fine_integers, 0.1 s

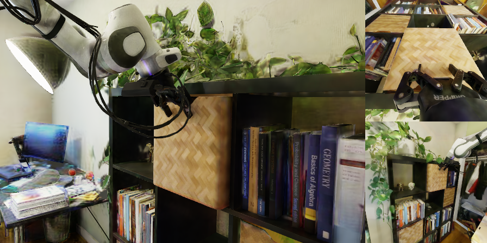R 567 84 263, 60 -3 -80, 3 100 -1, 87. Camera 16 -453 305, 72 69 -7, 69 -72 1
56723,8414,26283,371,24980,-259,8731

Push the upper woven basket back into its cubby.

57169,9241,27250,417,24778,-115,8731
